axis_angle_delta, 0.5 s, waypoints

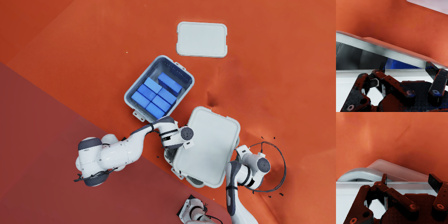R 504 -288 280, 0 0 -100, -95 -30 0, 88. L 384 96 280, 0 0 -100, 96 29 0, 88. Camera 310 164 1394, 13 10 -99, 63 -77 0

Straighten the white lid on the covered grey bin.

right position: -3.6 0.7 0.1; rotation: 0.00 0.02 -1.00 7.4
left position: 1.5 0.9 0.0; rotation: -0.03 -0.01 -1.00 7.0; gripper: 8.7
